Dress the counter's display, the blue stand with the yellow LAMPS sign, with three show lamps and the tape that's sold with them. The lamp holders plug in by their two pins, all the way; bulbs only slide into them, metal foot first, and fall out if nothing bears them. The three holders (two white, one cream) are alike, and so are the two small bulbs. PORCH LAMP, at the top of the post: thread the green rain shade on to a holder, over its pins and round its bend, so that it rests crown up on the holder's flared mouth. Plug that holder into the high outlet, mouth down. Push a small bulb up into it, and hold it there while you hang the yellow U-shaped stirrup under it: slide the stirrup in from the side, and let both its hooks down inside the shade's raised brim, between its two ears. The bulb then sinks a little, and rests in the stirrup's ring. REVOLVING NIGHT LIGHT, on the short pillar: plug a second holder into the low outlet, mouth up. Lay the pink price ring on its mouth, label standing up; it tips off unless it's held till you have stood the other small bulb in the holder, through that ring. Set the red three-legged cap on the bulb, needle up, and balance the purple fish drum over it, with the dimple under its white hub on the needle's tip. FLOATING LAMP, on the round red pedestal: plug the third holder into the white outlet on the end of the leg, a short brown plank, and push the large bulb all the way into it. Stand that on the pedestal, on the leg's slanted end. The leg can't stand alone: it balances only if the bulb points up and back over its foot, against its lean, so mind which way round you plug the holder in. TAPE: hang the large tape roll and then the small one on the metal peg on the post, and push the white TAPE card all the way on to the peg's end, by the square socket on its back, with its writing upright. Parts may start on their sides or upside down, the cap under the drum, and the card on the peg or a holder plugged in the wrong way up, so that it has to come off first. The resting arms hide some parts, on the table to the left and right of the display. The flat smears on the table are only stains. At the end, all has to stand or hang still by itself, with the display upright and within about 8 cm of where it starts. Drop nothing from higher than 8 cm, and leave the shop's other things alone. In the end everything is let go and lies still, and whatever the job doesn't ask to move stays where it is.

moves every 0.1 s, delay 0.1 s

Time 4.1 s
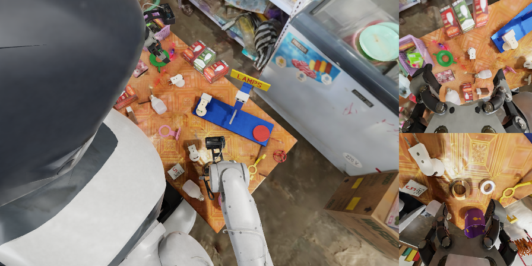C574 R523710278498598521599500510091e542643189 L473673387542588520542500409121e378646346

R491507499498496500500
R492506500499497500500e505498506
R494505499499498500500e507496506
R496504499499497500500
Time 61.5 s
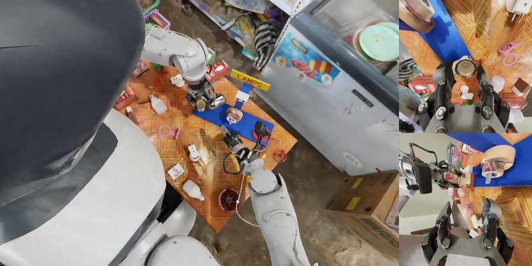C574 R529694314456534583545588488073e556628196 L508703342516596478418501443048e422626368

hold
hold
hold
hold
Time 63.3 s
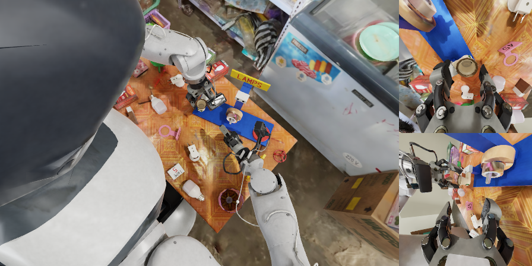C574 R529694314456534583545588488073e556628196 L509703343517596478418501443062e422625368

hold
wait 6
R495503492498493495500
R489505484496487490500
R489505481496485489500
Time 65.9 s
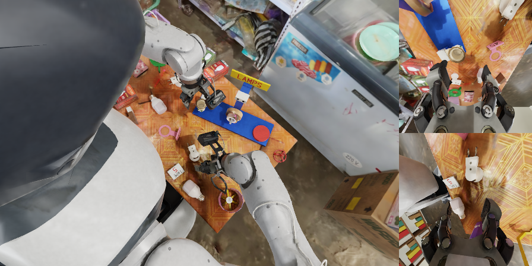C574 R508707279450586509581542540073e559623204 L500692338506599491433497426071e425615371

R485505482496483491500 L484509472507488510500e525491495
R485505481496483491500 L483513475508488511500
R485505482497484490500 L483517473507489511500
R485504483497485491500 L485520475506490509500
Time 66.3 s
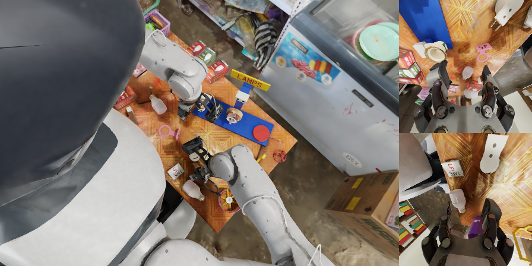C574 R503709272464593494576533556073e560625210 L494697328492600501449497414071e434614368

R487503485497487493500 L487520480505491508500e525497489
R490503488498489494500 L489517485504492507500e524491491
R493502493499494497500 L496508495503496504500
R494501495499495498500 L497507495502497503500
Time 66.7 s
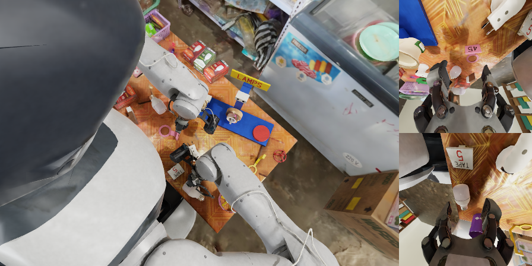C574 R499710267473595487570529565073e560626215 L489704321483598505459497409071e442614365

R496502494499495497500 L497508493503496503500e515493493
R494502494499494497500e502494515 L495509492502496503500e517490493
R495501494499495498500e503492516 L497507497503497502500
R497500496499496498500 L498506498502497502500
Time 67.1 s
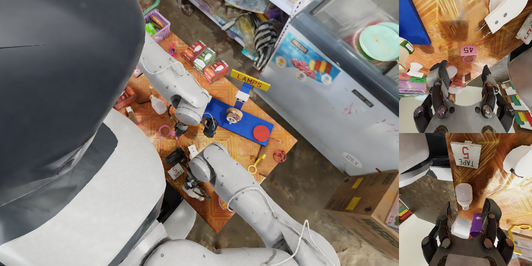C574 R498711265478596483567527569073e560626219 L487707319479598507465499406071e447612362

R497501496499497498500 L498505495501498502500
R496501496499496498500 L497505495502498503500e514488493
R496501496500496498500e502493513 L496506495502498503500e517485492
R497501496500497499500e503490513 L500504500
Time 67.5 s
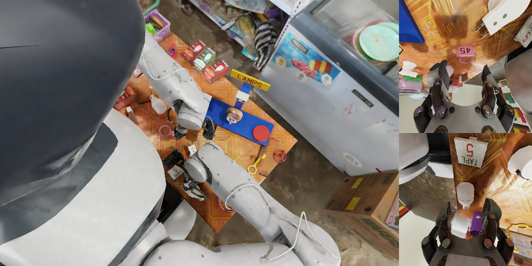C574 R497712264482597481565526571073e560625223 L486709316475597507468499405071e450611360

R499500498 L500502501
hold
hold
hold
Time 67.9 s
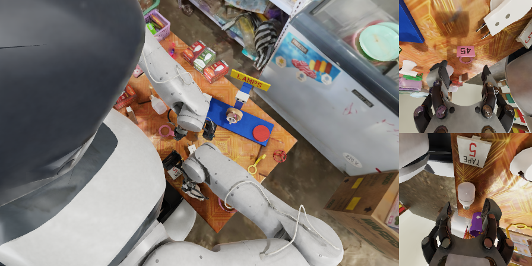C574 R497712263482597481564526572073e561623225 L486709316475597508469500405071e451610359

hold
R496511498 L499511500
R494519497 L497520500
R495517495 L494518500
R496515496 L495515500e505501496
R497514497 L497514500e506499495
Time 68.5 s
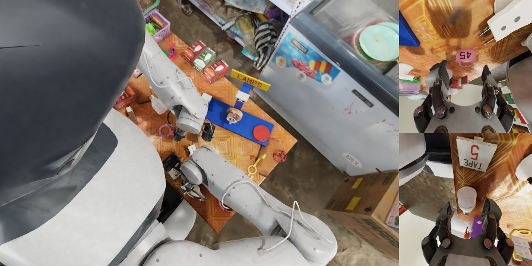C574 R495718262482597481564526573073e560625227 L484716316475597508469500405071e452612358

R498513497e498502507 L497511502
R498509498e499499507 L498507501
R500507498 L498507500
R500506499 L498507500
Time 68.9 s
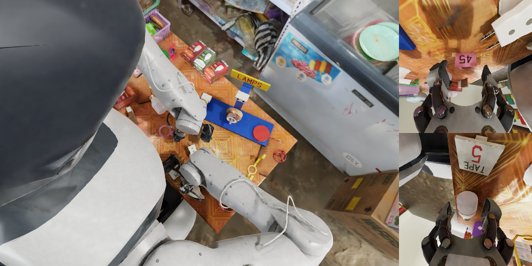C574 R494722262482597481564526573073e559627228 L484719317475597508469500405071e453613357

R500507499 L498508500
R499508498 L498508500
R498508497 L498507500
R499506498 L498505500e503499497
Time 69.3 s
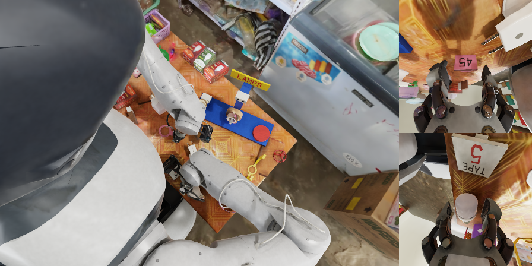C574 R494725261482597481564526573073e559627228 L483722317475597508469500405071e453614357

R499503499500500500494 L499503500500501500494e504498498
R500501500500500500494 L500500501501501500494
R500501499500500500488 L501500500500500500488
R500501499500500500488 L501500500500500500488
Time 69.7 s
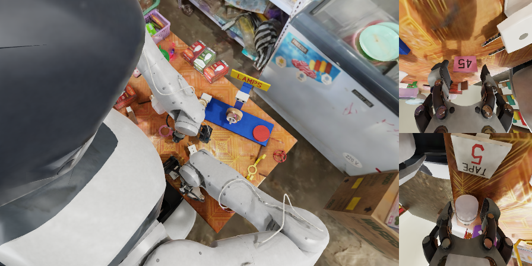C574 R494725261482597481564526572065e559628229 L483723317475597509469500405063e453613357

R500501499500500500488 L500500500500500500488
R500500500500500500488 L500500500500501500488
R500500499500500500488 L500500499500501500488
R499500499500500500488 L500500499500500500494
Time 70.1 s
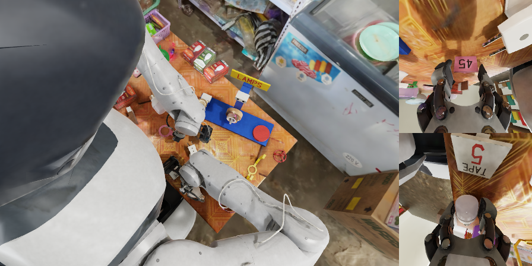C574 R494725261482597481564526573056e558628229 L483723317475597509469500405054e454613357

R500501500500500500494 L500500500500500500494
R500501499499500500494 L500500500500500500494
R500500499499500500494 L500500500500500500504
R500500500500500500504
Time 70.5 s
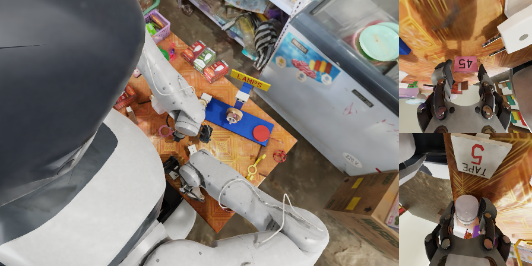C574 R494725261482597481564526572056e558628229 L483723317475597509469501405054e453613357

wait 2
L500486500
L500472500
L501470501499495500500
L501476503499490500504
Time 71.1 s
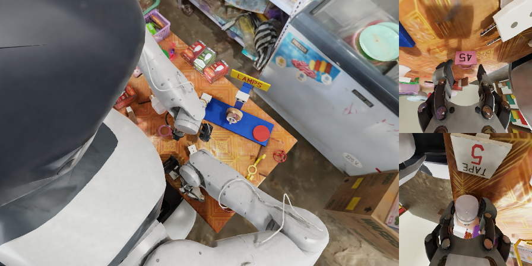C574 R494725261482597481564526572056e558628229 L483715317475596508471500404048e452609359

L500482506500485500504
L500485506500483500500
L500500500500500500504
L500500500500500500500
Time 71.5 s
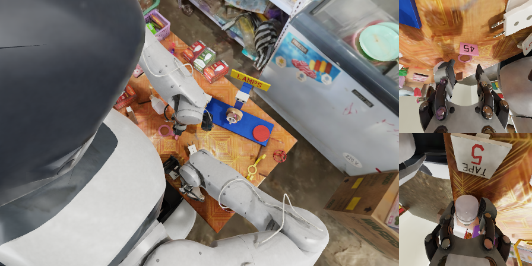C574 R494725261482597481564526572056e558628229 L483710320474597505486501401041e449607362

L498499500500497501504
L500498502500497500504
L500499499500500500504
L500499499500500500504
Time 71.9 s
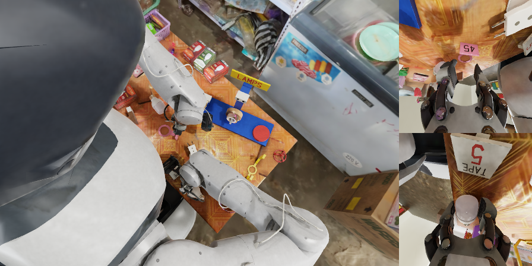C574 R494725261482597481564526572056e558628229 L483710320474596504488501401033e449607362

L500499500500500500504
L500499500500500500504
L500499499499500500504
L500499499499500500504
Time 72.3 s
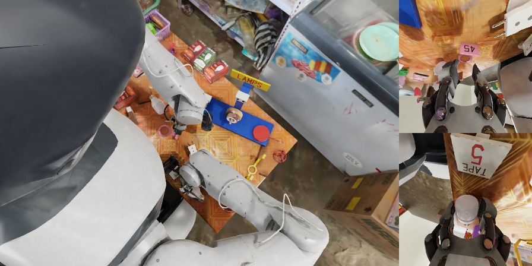C574 R494725261482597481564526572056e558628229 L483710320474596504489501401024e449607362

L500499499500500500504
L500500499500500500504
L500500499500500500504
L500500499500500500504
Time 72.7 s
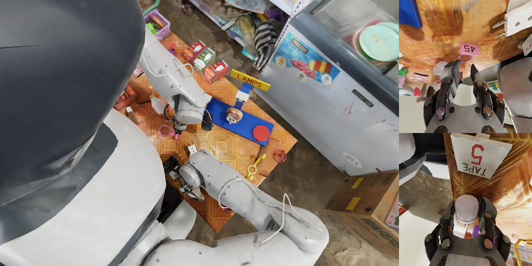C574 R494725261482597481564526572056e558628229 L483710320474596504489501401017e449607362

L500500499499500500504
L500500499499501500504
L500500499500500500504
L500499499500500500504
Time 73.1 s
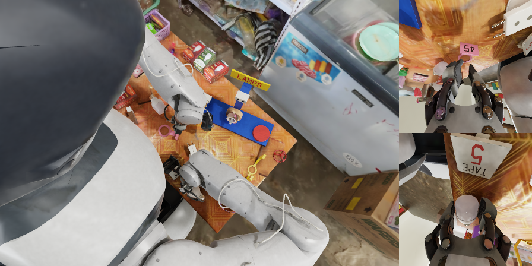C574 R494725261482597481564526572056e558628229 L483710320474596504489501401009e449607362

L500499499500500500504
L500500499500500500504
L500500499500500500504
L500500499499501500504
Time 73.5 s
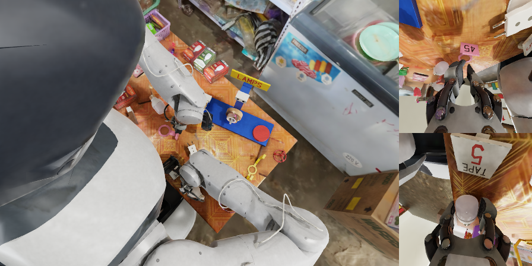C574 R494725261482597481564526572056e558628229 L483710320474596504489501401000e449607362

L500499499499501500504
hold
hold
hold
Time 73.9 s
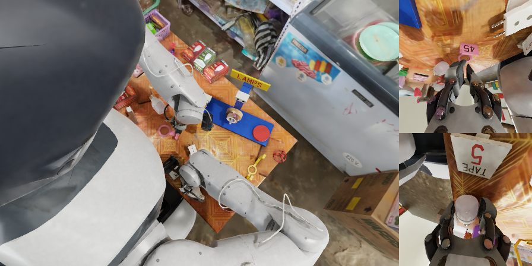C574 R494725261482597481564526572056e558628229 L483710320474596504488501401000e448607363

L501497501497507498526
L501495502493514496526
L501495504492517495518
L500495504493517495500
L500495504493517495500
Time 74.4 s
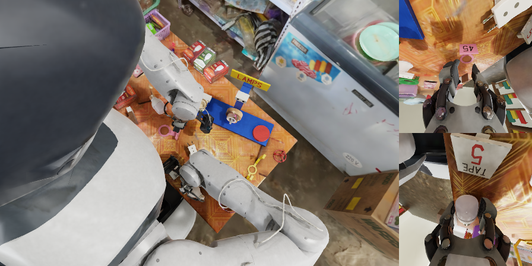C574 R494725261482597481564526572056e558628229 L484708320480598499466492406025e445604365

L500494503492517495500
L500494504493516495500
L500495504493517495500
L500496504492517495500
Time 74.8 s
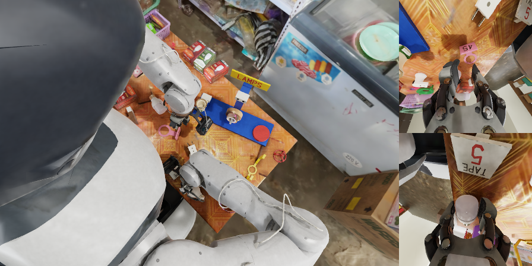C574 R494725261482597481564526572056e558628229 L484705321487599491442485420025e440601368

L500497504492516495500
L500498504493516495500
L499498504493517495500
L499499504493517495500e486505505
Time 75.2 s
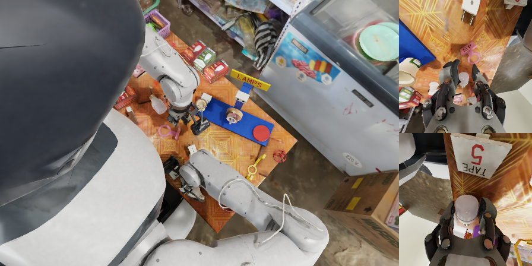C574 R494725261482597481564526572056e558628229 L485704322491598483422482439025e435600370

L500500504492516495500e486508505
L502502502491516495500
L502503505493516495500
L502503504493516495500
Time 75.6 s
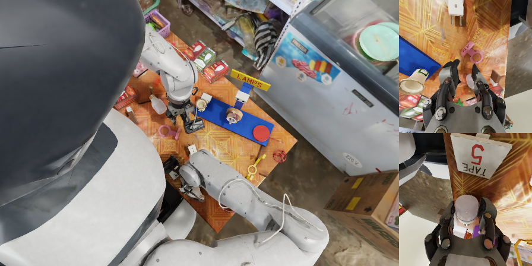C574 R494725261482597481564526572056e558628229 L485704324492596474408483464025e431602372

L502503504492516495500
L502505505492515495500
L502506505492515495500
L501506504492516496500e504503498
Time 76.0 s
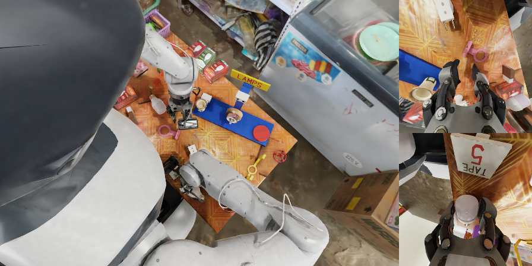C574 R494725261482597481564526572056e558628229 L485706325492593464401487490025e429604372

L502507503492516496500e514490497
R500492500 L500507505495515496500
R500486500 L499506506496513497500
R501484502 L499505503495510498500e513492496
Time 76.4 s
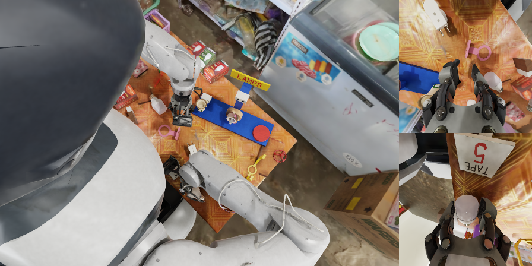C574 R494722260482596480564527572056e559627228 L486708325489589456401495514025e433603371

R501490503 L500504502498505499500e514487496
R501491503 L499503505500505499500
R501491502 L500502503498506499500
R501491502 L500503503498506499500
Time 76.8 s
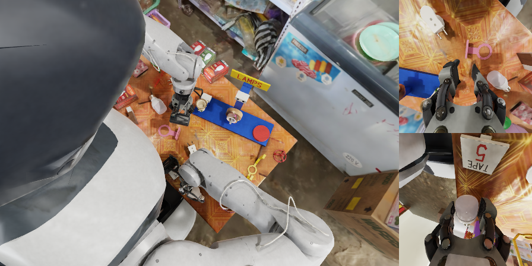C574 R494719261482596481564526572056e560625228 L486708326487588454402497522025e436601370

R501492502e503491504 L501503502498505498500e516486494
R501491502e503490505 L500502502498505498500e518484492
R501492502 L498502506500505500500
R500493502 L499503504500504500500
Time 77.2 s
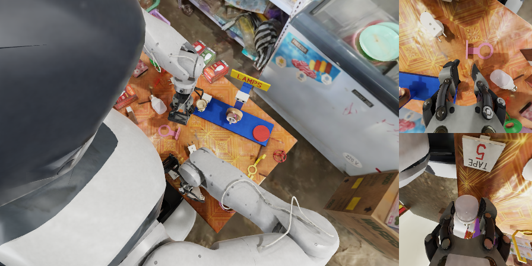C574 R494716261482596481564526572056e560623228 L486709327486587452404500528025e441598368

R501496501 L500502501
R501498502 Le505496497
R501499502 Le505496498
hold
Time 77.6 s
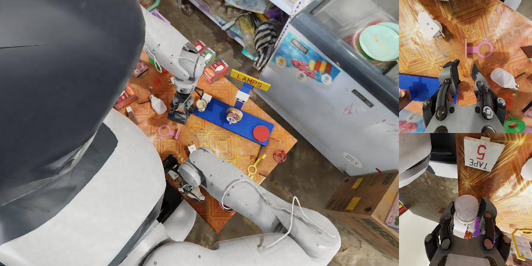C574 R494716261482596481564526572056e561622228 L486709327485587452405500530025e442597367

hold
hold
hold
hold
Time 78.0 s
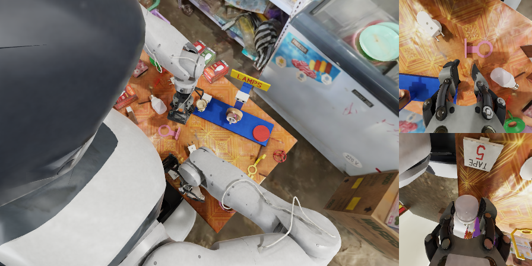C574 R494715261482597481564526572056e561622228 L486709327485587452405500530025e443598367

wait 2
L499510495
L497518491
L496517490
L497513492
L498512494e509503494
